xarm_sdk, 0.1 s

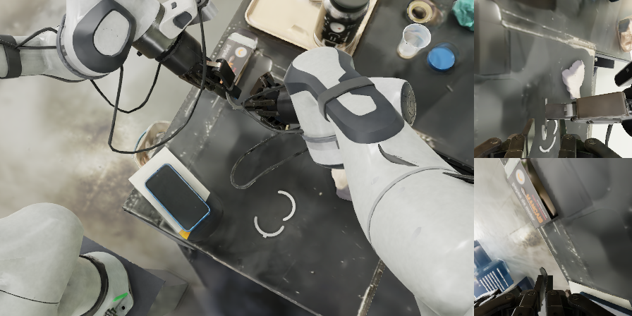R 478 121 157, -6 71 -70, -45 -65 -61, 7. L 473 164 188, 6 -71 -70, 6 -70 72, 32. Camera 159 -15 1009, 23 12 -97, 46 -89 0
right.set_servo_cartesian([478.1, 121.2, 157.1, -139.1, 21.1, -17.5])
right.set_gripper_position(67)
left.set_servo_cartesian([473.0, 164.1, 188.2, 134.3, 0.3, 5.0])
left.set_gripper_position(311)

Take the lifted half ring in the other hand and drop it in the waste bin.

right.set_servo_cartesian([476.2, 119.5, 159.1, -139.2, 21.0, -17.5])
right.set_gripper_position(43)
left.set_servo_cartesian([473.2, 167.1, 187.4, 134.8, 0.3, 4.9])
left.set_gripper_position(314)
